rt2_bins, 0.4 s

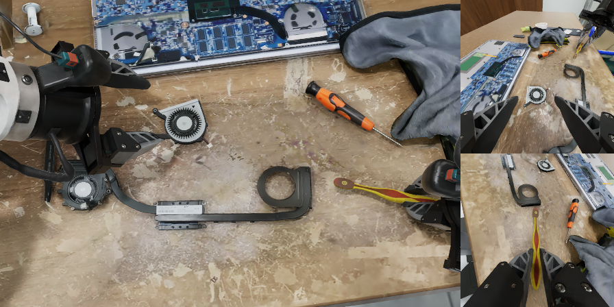R 341 -230 28, 37 37 -85, 89 -41 20, 12. L 480 50 64, 13 -74 -66, -99 -17 0, 66. Camera 106 19 790, 39 -7 -92, -17 -99 0

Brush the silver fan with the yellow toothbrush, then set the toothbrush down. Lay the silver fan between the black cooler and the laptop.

0 126 126 121 130 127 127 255 128 128 128 128 128 128 51
